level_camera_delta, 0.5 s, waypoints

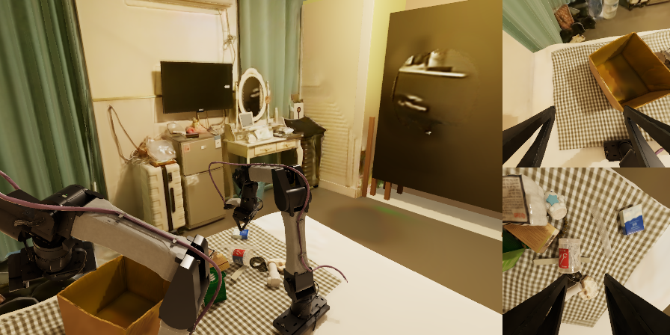R -28 608 1078, -14 98 14, 43 -7 90, 48. L -416 422 537, -42 79 45, 82 11 57, 90. Camera 772, 0 32 95, 100 0 0

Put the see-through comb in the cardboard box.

R487560546493476488499 L503489494503511505500
